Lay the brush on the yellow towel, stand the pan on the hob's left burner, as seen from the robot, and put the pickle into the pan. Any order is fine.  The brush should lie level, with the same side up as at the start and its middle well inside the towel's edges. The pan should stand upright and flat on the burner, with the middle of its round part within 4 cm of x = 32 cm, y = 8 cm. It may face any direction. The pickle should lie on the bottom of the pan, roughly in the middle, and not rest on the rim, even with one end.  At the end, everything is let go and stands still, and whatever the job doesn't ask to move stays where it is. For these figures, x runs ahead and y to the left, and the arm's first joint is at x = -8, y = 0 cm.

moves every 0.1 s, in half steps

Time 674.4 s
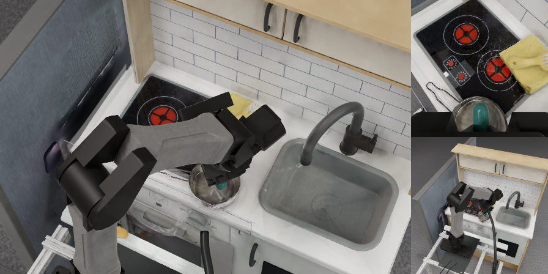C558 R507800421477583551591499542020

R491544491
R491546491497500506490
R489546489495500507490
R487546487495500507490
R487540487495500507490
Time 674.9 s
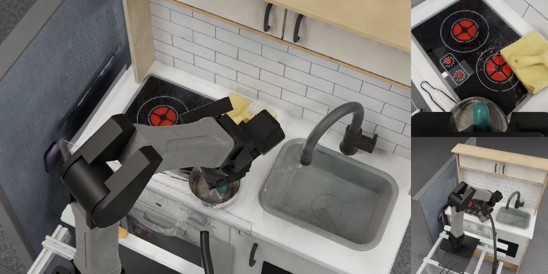C558 R507803421478583551591499542020

R487536489497500506490
R489530489497500506490
R487528489495500507490
R487528487495500507490
R485528488495500507490
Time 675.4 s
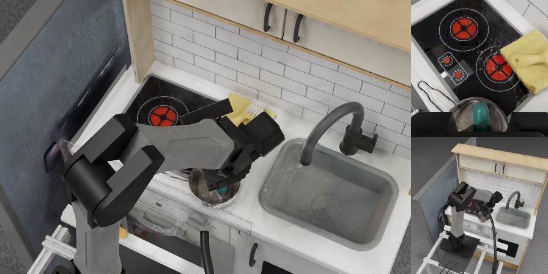C558 R507805421477583551591499542020

R487524487495500507490
R491514491
R500504498
R500500498
R500498500
R500498500500500500516
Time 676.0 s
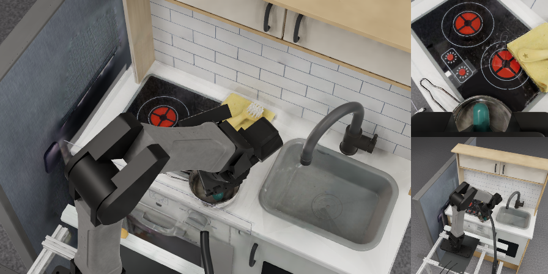C558 R505808420475583549591502542020

R500498500500500500516
R500498500500500500516
hold
hold
hold
R500470498
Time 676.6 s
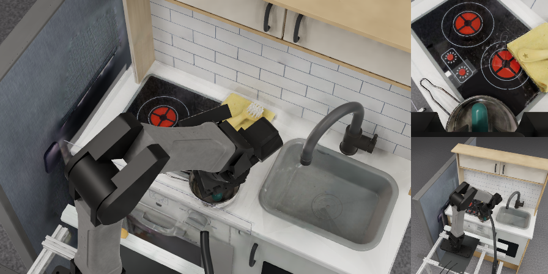C558 R505808420475583549591502542035

R502444496
R490416479
R482394464
R460420460504508496500
R440460464500516500500
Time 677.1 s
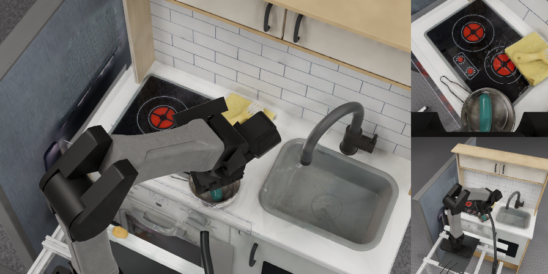C558 R503795415479583552592499539035

R442504482498520504500
R455530497495522507500
R483522512498516502500
R504506516502512496500
R513494513503508494500
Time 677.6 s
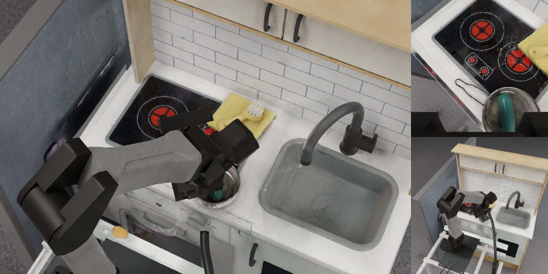C558 R495798413479583552595504531035

R511494509501506494500
R505494506499504494500
R504494504
R502494502
R500496502
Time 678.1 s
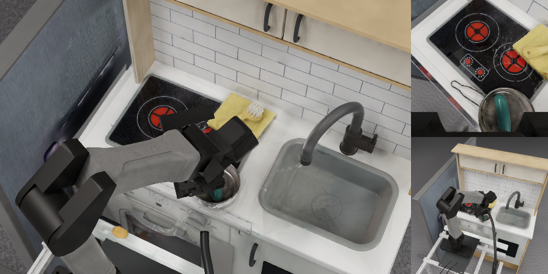C558 R497798414482583552596502529035

hold
hold
hold
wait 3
R497512508
R493524515
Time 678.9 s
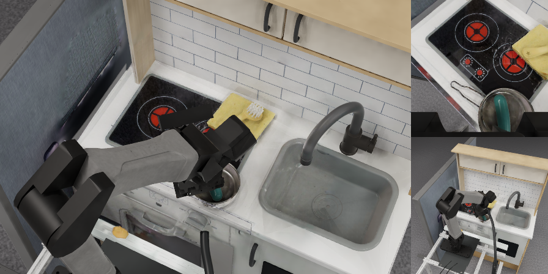C558 R496798414483584552596501529035

R494524517
R499528512
R505530510
R505532506
R502532504
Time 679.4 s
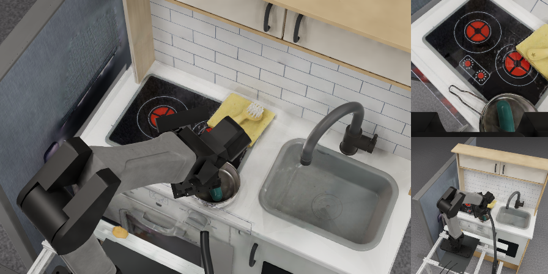C558 R495802416483583552596501529035

R502528504
R503530506
R501536506
R501538506
R501538506
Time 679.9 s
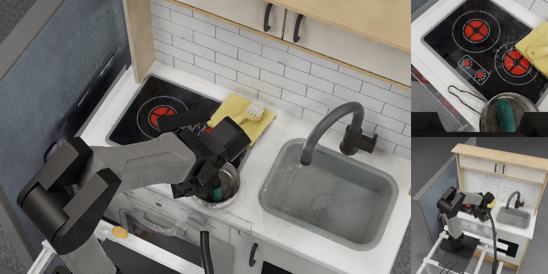C558 R495802416484584553596501528035

R501538506
R501538506
R501538506
R501538506
R501538506
R501538506
R501538506
R500496504
R502456502
R519444506502496502500
R537432510504496502500
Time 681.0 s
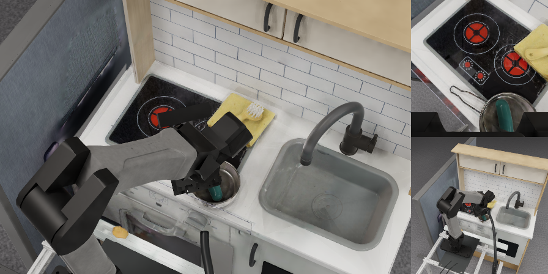C558 R496798417484584552596501528035

R570450519510496503500
R588478517511496507500
R586510513511496511500
R574522512513494513500
R556520512515492510500
